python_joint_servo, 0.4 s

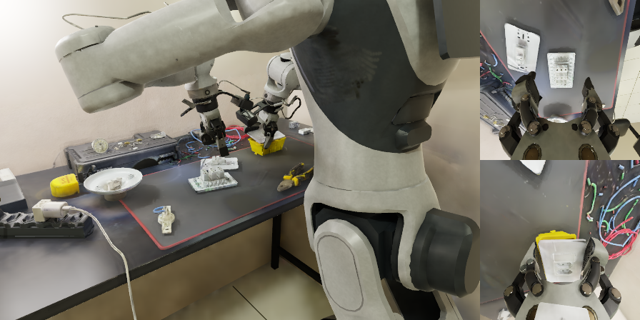R joints -28 -52 16 -103 -47 -26 70, 421 -85 43, 26 22 -94, 97 -1 26, 89. L joints 28 -37 -22 -119 22 -44 -77, 304 149 103, -6 -23 -97, -97 24 0, 82. Camera -419 628 420, 74 -56 -38, -61 -80 0
right.servo_j([-0.486, -0.904, 0.282, -1.789, -0.827, -0.461, 1.215])
right.gripper.move(0.089)
left.servo_j([0.496, -0.641, -0.389, -2.068, 0.386, -0.776, -1.346])
left.gripper.move(0.082)

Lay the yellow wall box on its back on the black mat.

right.servo_j([-0.487, -0.905, 0.280, -1.791, -0.830, -0.458, 1.214])
right.gripper.move(0.120)
left.servo_j([0.504, -0.644, -0.388, -2.060, 0.398, -0.790, -1.332])
left.gripper.move(0.066)
